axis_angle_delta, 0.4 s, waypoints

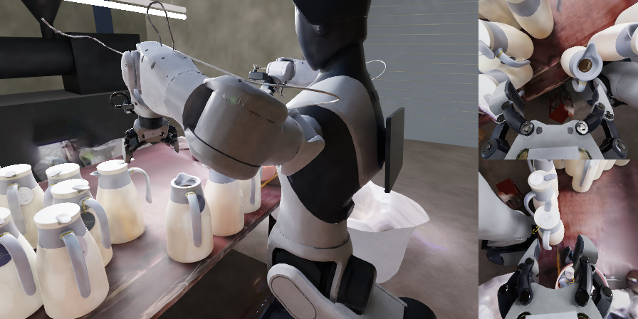R 346 -167 353, 6 82 -57, 100 -7 0, 59. L 332 350 327, 36 -21 -91, -49 -87 0, 126. Camera -258 822 596, 52 -77 -36, -83 -56 0

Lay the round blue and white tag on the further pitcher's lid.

done
